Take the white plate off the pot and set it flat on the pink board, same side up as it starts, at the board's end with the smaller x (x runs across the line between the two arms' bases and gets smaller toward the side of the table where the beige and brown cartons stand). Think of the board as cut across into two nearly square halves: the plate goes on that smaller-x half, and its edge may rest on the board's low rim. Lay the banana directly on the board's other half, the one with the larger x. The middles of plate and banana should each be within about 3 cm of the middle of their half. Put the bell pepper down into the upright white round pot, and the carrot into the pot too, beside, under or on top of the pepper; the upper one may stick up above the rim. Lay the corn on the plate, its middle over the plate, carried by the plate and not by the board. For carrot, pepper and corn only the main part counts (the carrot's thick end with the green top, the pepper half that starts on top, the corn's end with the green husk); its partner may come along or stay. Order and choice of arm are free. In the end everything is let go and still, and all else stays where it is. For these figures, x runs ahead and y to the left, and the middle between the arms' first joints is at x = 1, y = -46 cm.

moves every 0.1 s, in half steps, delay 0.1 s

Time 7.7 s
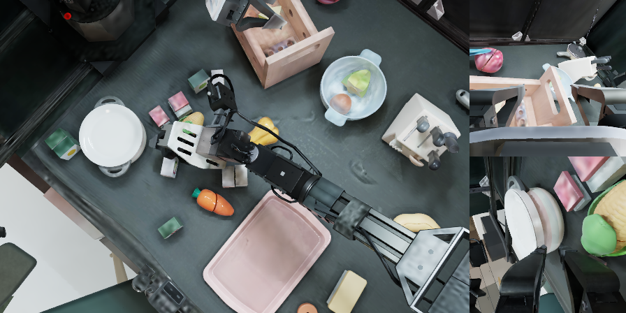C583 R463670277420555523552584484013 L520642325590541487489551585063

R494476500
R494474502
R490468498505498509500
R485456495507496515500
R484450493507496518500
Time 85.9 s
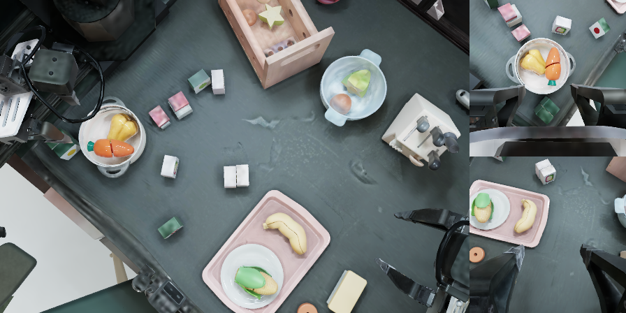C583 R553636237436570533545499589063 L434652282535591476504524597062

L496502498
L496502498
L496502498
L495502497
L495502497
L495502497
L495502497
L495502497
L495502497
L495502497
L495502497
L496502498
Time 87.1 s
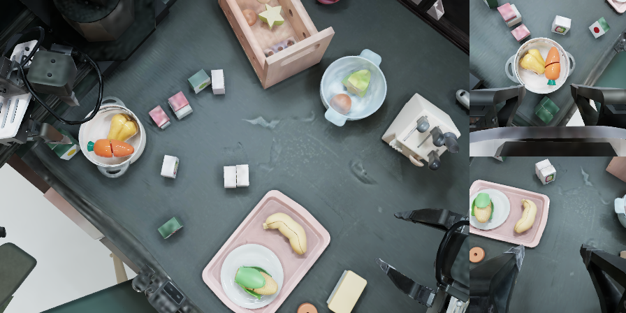C583 R553636237436570533545499589063 L433652282535591477504523597062

done
